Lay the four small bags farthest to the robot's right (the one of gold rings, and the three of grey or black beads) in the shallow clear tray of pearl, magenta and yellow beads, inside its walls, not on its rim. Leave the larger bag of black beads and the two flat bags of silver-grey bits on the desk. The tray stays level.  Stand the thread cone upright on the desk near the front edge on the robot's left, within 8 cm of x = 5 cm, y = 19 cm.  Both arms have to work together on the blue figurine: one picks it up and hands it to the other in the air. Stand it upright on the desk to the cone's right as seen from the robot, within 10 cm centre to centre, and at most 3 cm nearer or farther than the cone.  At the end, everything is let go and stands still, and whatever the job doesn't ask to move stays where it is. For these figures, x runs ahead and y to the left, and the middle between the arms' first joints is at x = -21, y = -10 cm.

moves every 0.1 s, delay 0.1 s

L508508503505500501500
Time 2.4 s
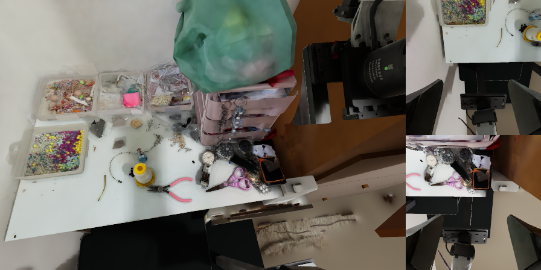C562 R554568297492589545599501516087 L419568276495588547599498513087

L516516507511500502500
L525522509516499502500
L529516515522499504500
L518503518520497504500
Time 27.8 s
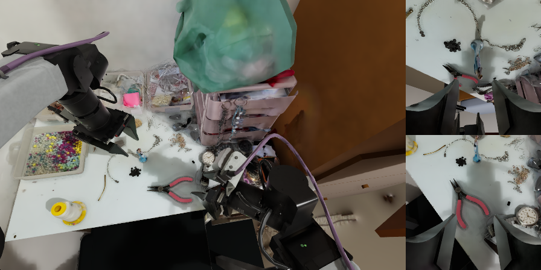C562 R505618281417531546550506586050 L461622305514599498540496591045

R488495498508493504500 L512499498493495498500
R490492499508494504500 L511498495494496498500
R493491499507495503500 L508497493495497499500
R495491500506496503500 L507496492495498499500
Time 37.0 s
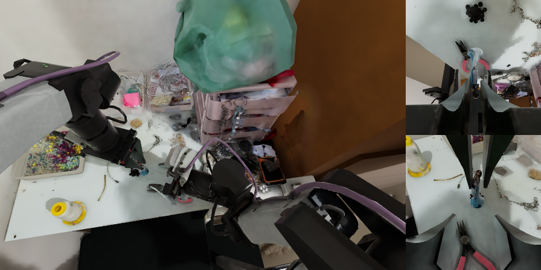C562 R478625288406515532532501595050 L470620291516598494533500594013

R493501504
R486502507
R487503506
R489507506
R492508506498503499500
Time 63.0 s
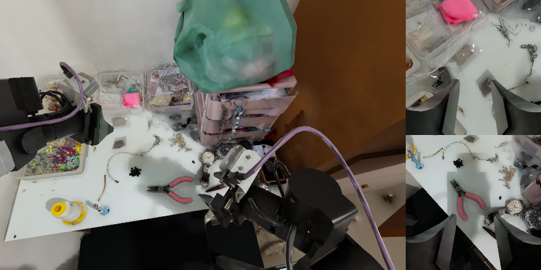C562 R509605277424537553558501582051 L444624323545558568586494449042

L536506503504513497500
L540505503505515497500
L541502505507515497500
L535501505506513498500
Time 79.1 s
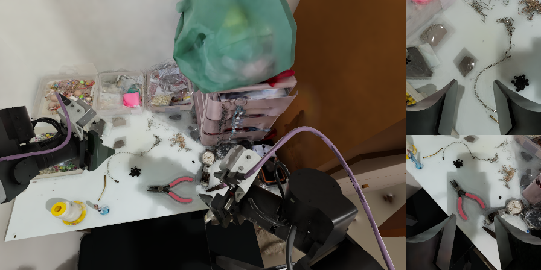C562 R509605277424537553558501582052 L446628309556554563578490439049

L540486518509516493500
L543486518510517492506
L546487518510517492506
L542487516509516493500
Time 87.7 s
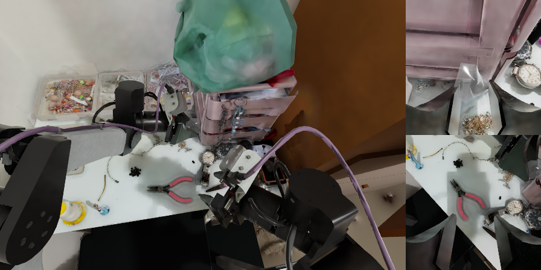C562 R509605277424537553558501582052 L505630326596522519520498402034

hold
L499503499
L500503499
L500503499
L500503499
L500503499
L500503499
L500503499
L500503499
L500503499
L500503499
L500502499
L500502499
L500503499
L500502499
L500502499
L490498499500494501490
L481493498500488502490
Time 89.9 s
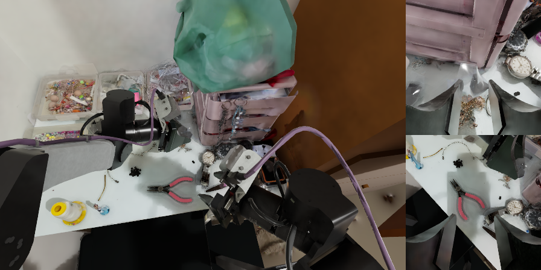C562 R509605277424537554558501582052 L498630321591526532535493407034

L453472511505469503490
L452477509503469503490
L450480509503469503490
L448481509503468503490
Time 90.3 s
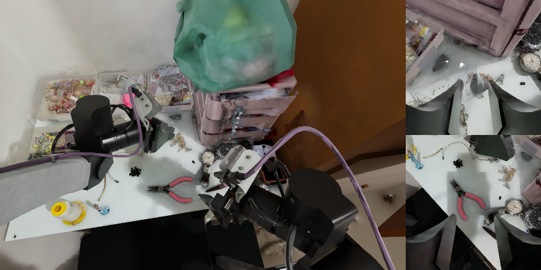C562 R509605277424537554558501582052 L485624320578530556559495420034

L447483508503468503490
L447484507503468503490
L446484506503468503490
L445485505503468503490
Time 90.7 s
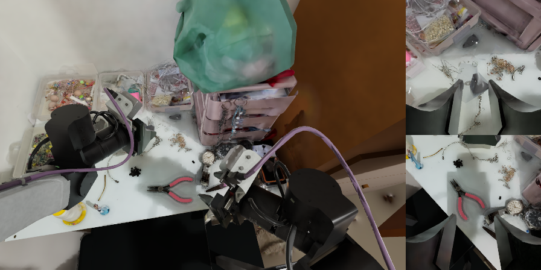C562 R509605277424537554558501582052 L471623320558534574580496440034

L444487504502468503490
L443489503502468503490
L443492502501468502490
L443494499500467502490
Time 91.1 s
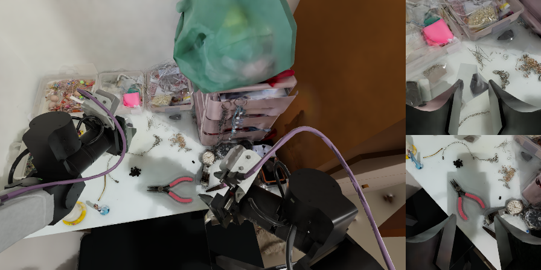C562 R509605277424537554558501582052 L455621320531536588594498467034

L443495498499467502490
L443496497499467502490
L443498496499467502490
L443500494499467501490
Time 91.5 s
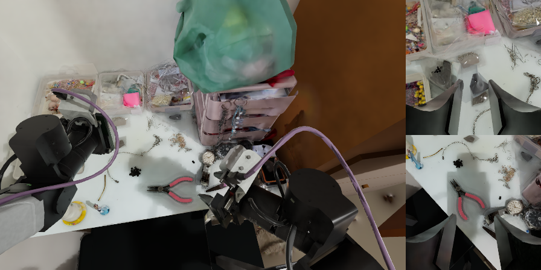C562 R509605277424537554558501582052 L443621320508538592600499491034

L445501492499467501490
L445501492498467501490
L447502491498467501490
L447502492498467501490
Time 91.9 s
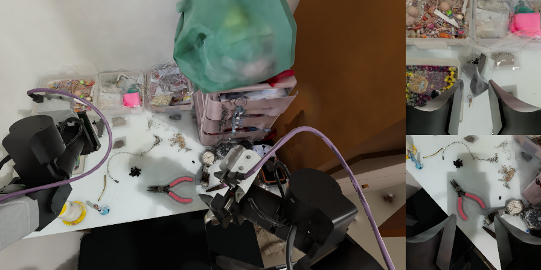C562 R509605277424537554558501582052 L430623318482541590598500519034

L448501495499466501490
L449501496499466501490
L451503495498466500490
L452503493498466500490
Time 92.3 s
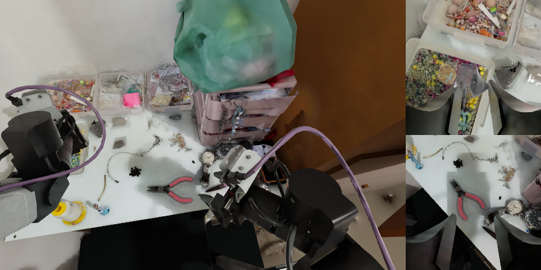C562 R509605277424537554558501582052 L417625316458543580589500546034

L454503492498466500490
L456504491498466500490
L459505489497466500490
L460506488497466500490
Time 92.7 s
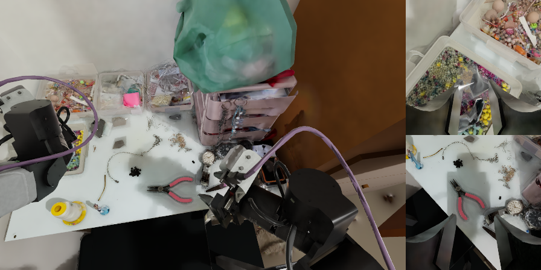C562 R509605277424537554558501582052 L407626316439546564572499569034

L463506486497467501490
L465506485496467501490
L473510485496474501490
L480512486496481502490
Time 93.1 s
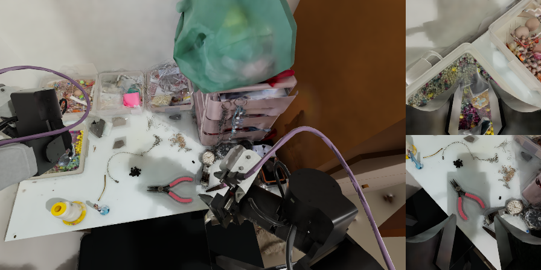C562 R509605277424537554558501582052 L399628316425548545551498586034

L486514485496487503490
L488512488497490503490
L488507492498492504490
L489507493498493504490
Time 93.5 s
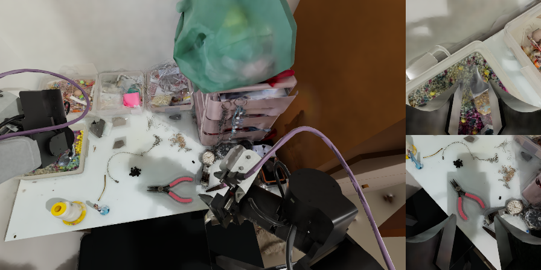C562 R509605277424537554558501582052 L397632314422550537542499591034

L489508493498494504490
L489509494498495504490
L490507494498495504490
L490505494499495504517
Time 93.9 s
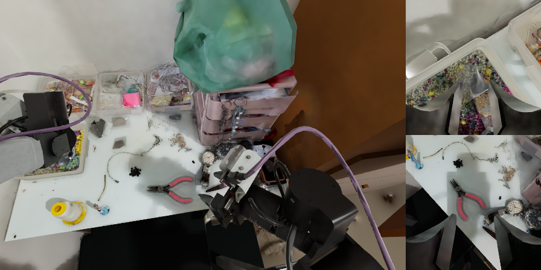C562 R509605277424537554558501582052 L397634314422551536541499591034

L490504494499495504517
L490502494499495504515
L490503493498495504500
L490503493498495504500
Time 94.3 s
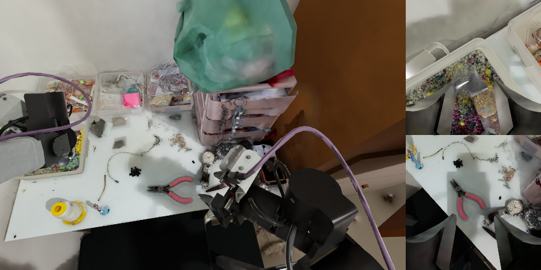C562 R509605277424537554558501582052 L397634314422550536541499591049

L490503493498495504500
L491502494498496504500
L494500496499497503500
L497499498
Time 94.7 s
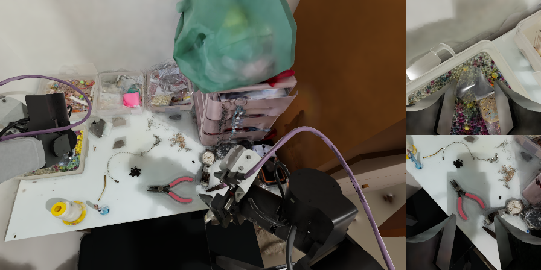C562 R509605277424537554558501582052 L395635312419549533538502592049

hold
hold
hold
hold
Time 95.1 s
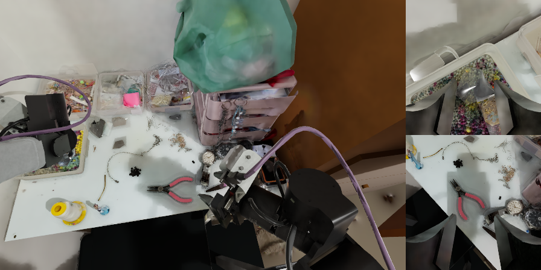C562 R509605277424537554558501582052 L394635312418548532537502593049

L501484500
L501467500
L514461504501506500500
L527455510504511501500
L526463510505510501500
L536475510503514501500
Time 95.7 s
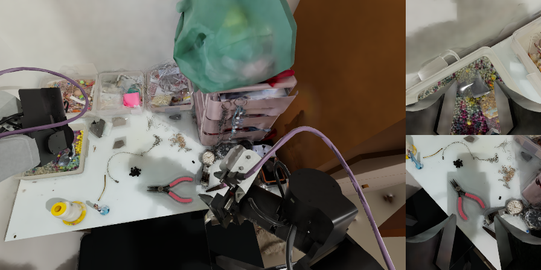C562 R509605277424537554558501582052 L396628313418547534540501592049

L541485508501516501500
L535487506502514501500
L539483512505516501500
L541481515507517501500
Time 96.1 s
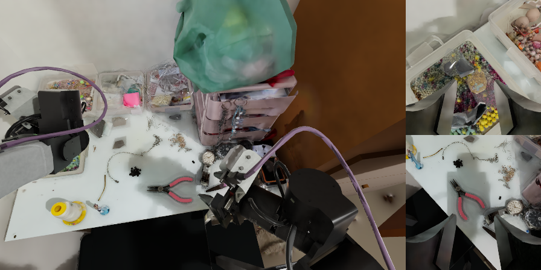C562 R509605277424537554558501582052 L406627314422546543550503587049

L536481514506515501500
L541482515507517500500
L544483516507518500500
L538484513507516500500
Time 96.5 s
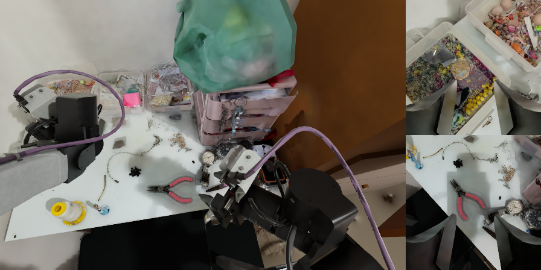C562 R509605277424537554558501582052 L416627316427543553560503580050

L543485516507518500505
L545485516507519499505
L540486514507516499500
L544487515507518499500
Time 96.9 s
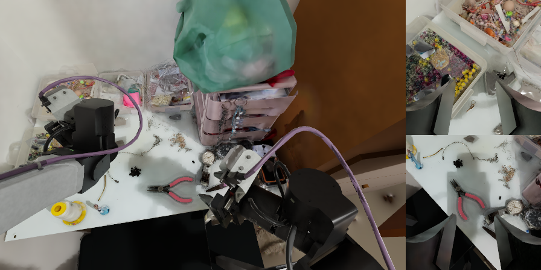C562 R509605277424537554558501582052 L426627319434540564570502571054

L546489515507519500500
L541491513505517500500
L545494514505518500500
L547498514504519500500
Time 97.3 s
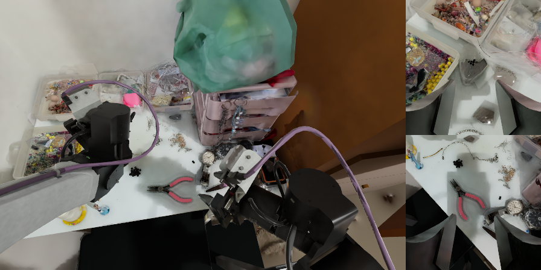C562 R509605277424537554558501582052 L437625322443535574579499562054

L541502511503517500500
L545504511502519500505
L548503512503520501505
L542501511503518500500
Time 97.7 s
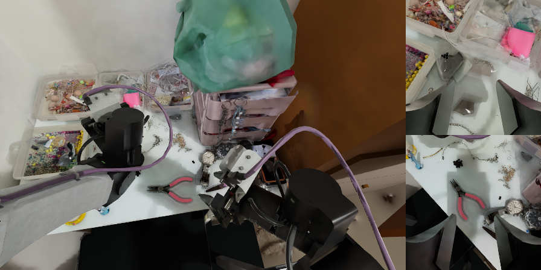C562 R509605277424537554558501582052 L447626324452533581586499551057

L547502512504519500500
L549501513504520500500
L543501511504518500500
L548499512504520501500
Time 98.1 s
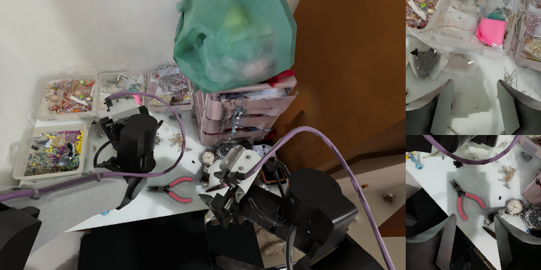C562 R509605277424537554558501582052 L457629327462531587592500540058

L552495515506520500500
L546494514505518500500
L549492516506519499500
L547488517507518499500
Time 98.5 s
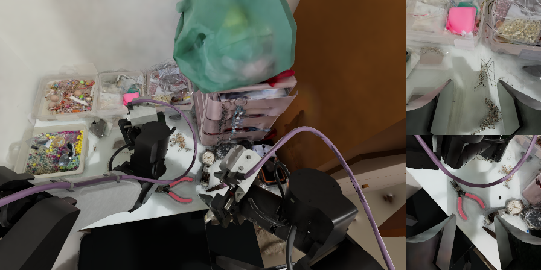C562 R509605277424537554558501582052 L467633328473530591596503528058

L547488517507518499500
L542488513506516499500
L538487511505515499500
L535486511505514498500
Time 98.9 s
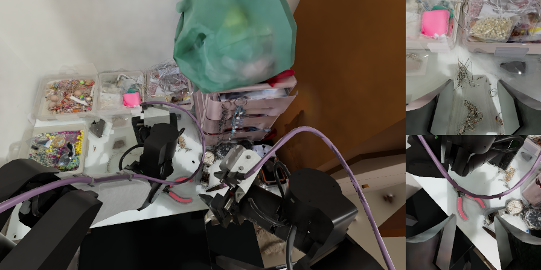C562 R509605277424537554558501582052 L474633331482528594598503518058

L534487511505513498500
L532489509505513498500
L531489508504512498500
L530489508504512498500
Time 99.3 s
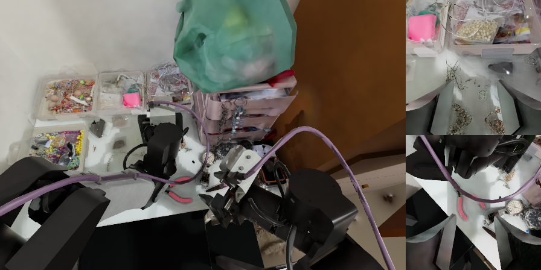C562 R509605277424537554558501582052 L478633332487526596599503513058

L531488509504511498500
L531488508505511499500
L527488507504510499500
L524488505504510498500
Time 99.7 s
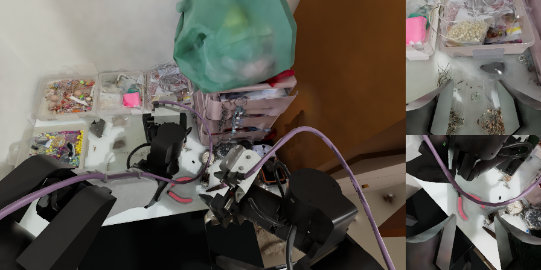C562 R509605277424537554558501582052 L482634333490526596600504509058

L521487506504509498500
L520487506504508498500
L519487506504508498500
L519488505504507498500
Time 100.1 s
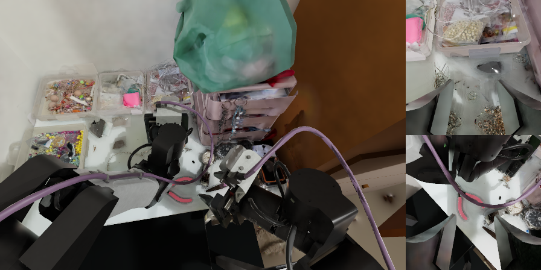C562 R509605277424537554558501582052 L483633333492525596600504507058

L517489504503506498500
L513493502502505498500
L507497501501503499500
L502498501
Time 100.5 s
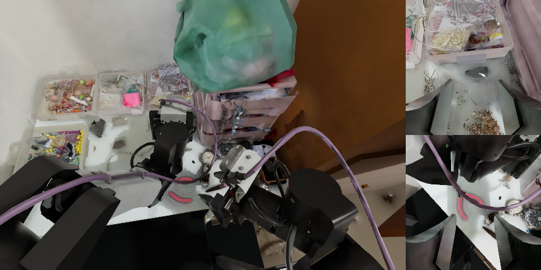C562 R509605277424537554558501582052 L487631334498523597600502502058

hold
hold
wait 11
L498501512
L498502521
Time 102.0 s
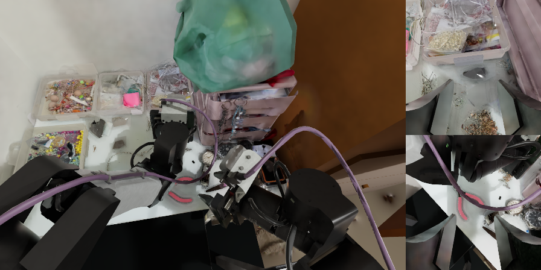C562 R509605277424537554558501582052 L488630335499522598600501501058

L498505522
L495517516497501502500
L494524510495501503500
L496523505495502503500
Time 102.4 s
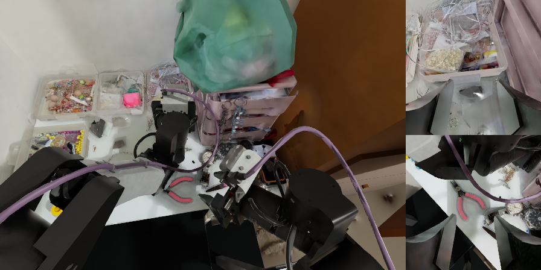C562 R509605277424537554558501582052 L488629341499519598600499502058

L497521502496502502500
L497518500497501501500
L497518500
L497517501
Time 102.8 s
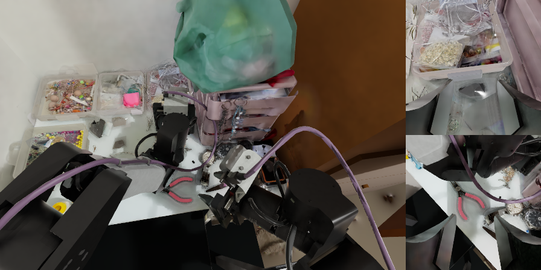C562 R509605277424537554558501582052 L488634342499522598600501501058

L497511502
L498509502
L498508502
L498508502
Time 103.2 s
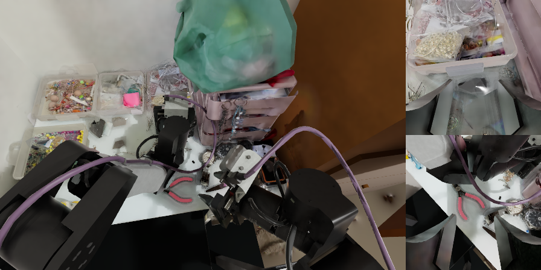C562 R509605277424537554558501582052 L488637342499523597600502501058

L498507502
L497504502
L497504502
L497504502
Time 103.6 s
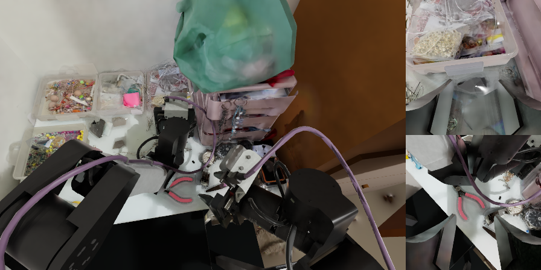C562 R509605277424537554558501582052 L488638342499523597600501501058

L497504502
L498504501
L498503500
L499503499
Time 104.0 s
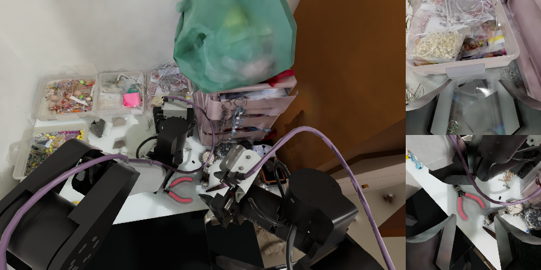C562 R509605277424537554558501582052 L488638342499522598600501500058

L499503499
L499503499
L499503499
L499503499
L499503499
L499503499
L499503499
L499503499
L499503499
L499503499
L499503499
L499503499
L499503499
L500503499
L499503499
L499503499
L499503499
L499503499499500501460
L500502499499500501460
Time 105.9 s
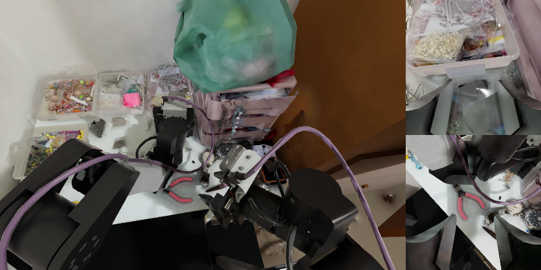C562 R509605277424537554558501582052 L488638343500522598600500500051

L499503499499500501475
L499502499499500501485
L499502498499500501485
L500502498499500501485
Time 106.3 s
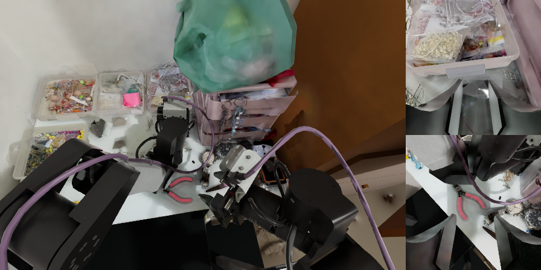C562 R509605277424537554558501582052 L488638343500521598600500500034

L500495498
L499487499
L499480499
L500473499
L500473499
L501474500
L501474502503500499490
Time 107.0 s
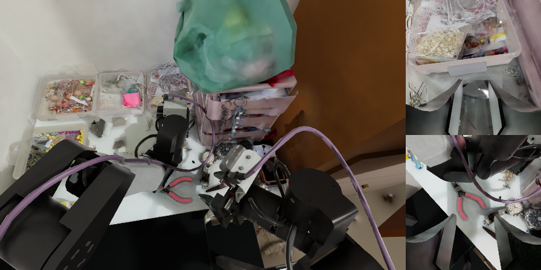C562 R509605277424537554558501582052 L487638342499526597600502500034

L502474503504500499490
L502474503504500498490
L502474503504500498490
L502474503505500498490
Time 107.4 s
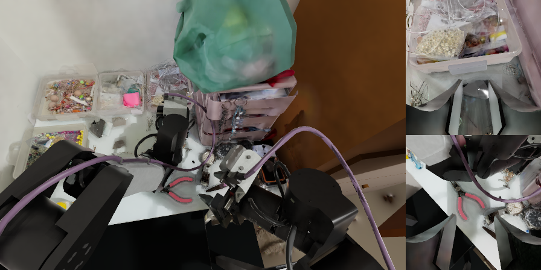C562 R509605277424537554558501582052 L487638341499527596600503500034

L503476504506500497490
L503481504505500497490
L502488503504500498490
L502493503503500498490
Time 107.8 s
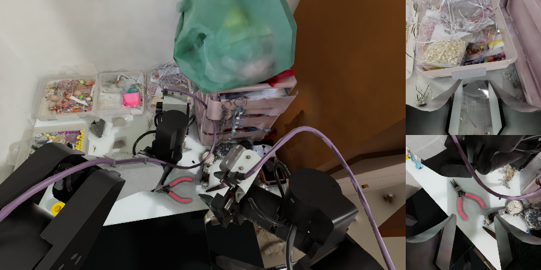C562 R509605277424537554558501582052 L487633342499525597600503500034

L502494502503500498490
L502494502503500499490
L502495502
L501497501
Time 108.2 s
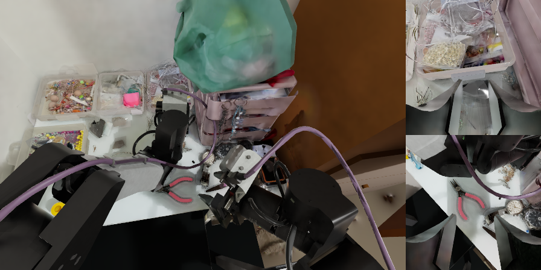C562 R509605277424537554558501582052 L487632342499524597600502500034

hold
hold
hold
hold
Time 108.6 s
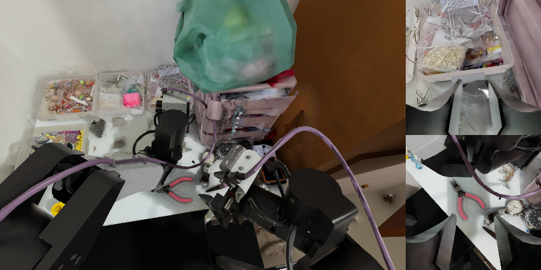C562 R509605277424537554558501582052 L488631342500522597600502500034

hold
L487500492498499499490
L474500484496497499490
L463499478494496499490
L457497478494495498490
L469502483494497498490
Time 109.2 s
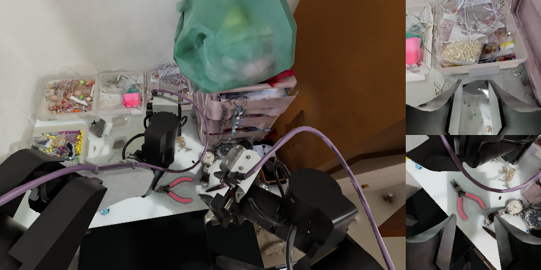C562 R509605277424537554558501582052 L480629338496524597600502503034

L470508481492497498490
L470512478490498498490
L473514479490498499490
L469510480491498498490
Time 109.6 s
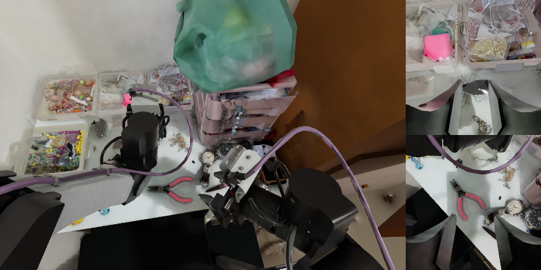C562 R509605277424537554558501582052 L469626334492526596600501508034

L468510479490498498490
L473512479490499498490
L470511479490498498490
L469511478490498498490
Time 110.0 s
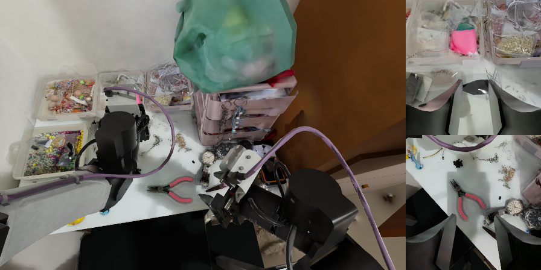C562 R509605277424537554558501582052 L459624330489529595599500512034

L474514479490499498490
L471513479490498498490
L470513478489499498490
L474515479489499498490
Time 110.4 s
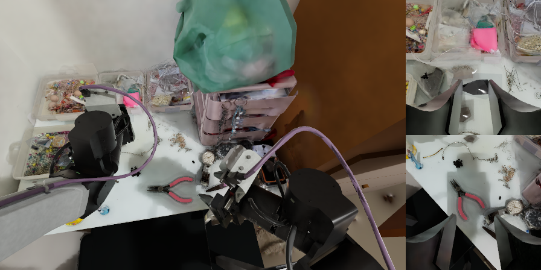C562 R509605277424537554558501582052 L449622326486532594599499515034

L471514478489499498490
L470515477488499498490
L475517478488500498490
L472516478488499498490
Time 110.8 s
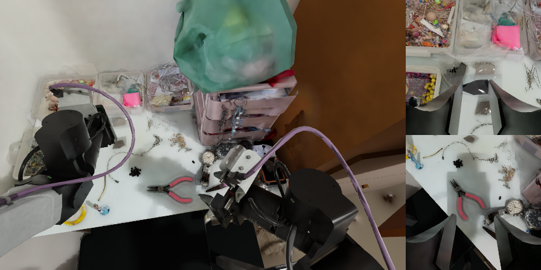C562 R509605277424537554558501582052 L438620322482536592598498520034

L472517477488500498490
L476519478488500498490
L473518477488500498490
L472519476487500498490
